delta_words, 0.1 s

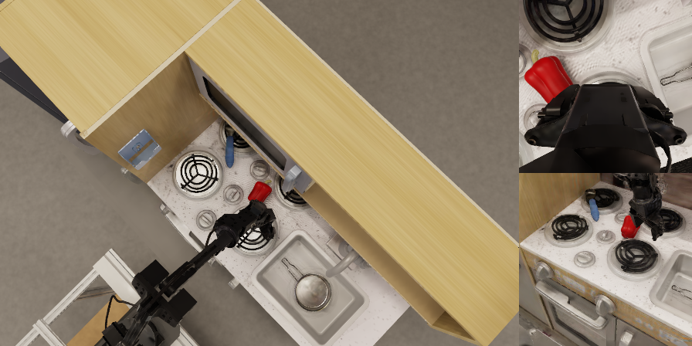R 15 1145 104, 28 95 11, 39 -1 -92, 50. Camera 1285, 0 98 19, 100 0 0

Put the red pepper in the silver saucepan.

R left 5 down 1 away 14 ccw 8 tipleft 1 open 1
